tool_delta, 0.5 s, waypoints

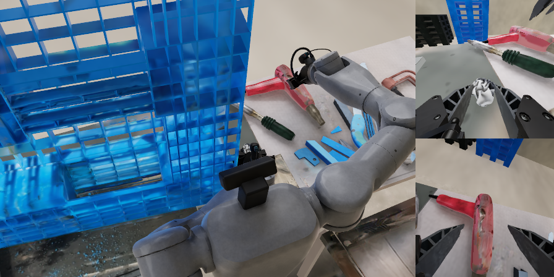R 326 1157 1083, -17 77 62, 85 -20 48, 82. L 141 1257 836, -7 50 86, 100 0 8, 38. Camera 1276, 0 82 58, 100 0 0

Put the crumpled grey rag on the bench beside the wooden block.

R500500500500500500499 L492501504500500500493
